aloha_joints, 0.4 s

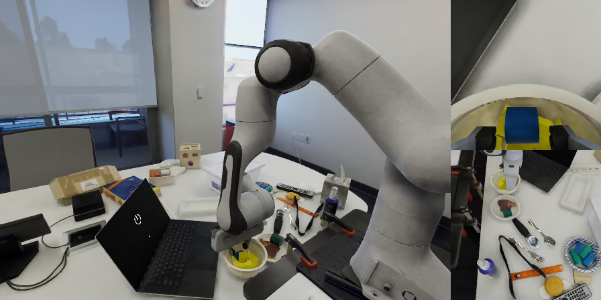R joints 20 50 3 -136 24 180 49, 375 132 49, -10 -1 -99, -10 -99 2, 44. Camera -84 572 651, 74 -58 -34, -61 -79 3
[0.353, 0.871, 0.048, -2.373, 0.410, 3.148, 0.862, 0.57]

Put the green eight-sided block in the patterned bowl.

[0.337, 0.625, 0.015, -2.547, 0.390, 3.070, 0.804, 0.56]
